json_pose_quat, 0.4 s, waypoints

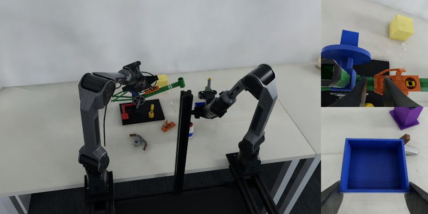R 289 -204 66, 68 -4 -74, -6 -100 0, 72. L 393 78 173, 65 -19 -74, 4 -96 28, 18. Camera -688 184 1000, 74 -13 -66, -16 -99 2
{"right": {"position": [0.289, -0.204, 0.066], "rotation": [0.010, 0.931, -0.030, 0.364], "gripper": 0.072}, "left": {"position": [0.393, 0.078, 0.173], "rotation": [0.127, 0.930, 0.069, 0.338], "gripper": 0.018}}

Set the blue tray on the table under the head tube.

{"right": {"position": [0.339, -0.134, 0.054], "rotation": [-0.031, 0.930, 0.067, 0.359], "gripper": 0.031}, "left": {"position": [0.393, 0.077, 0.173], "gripper": 0.019}}
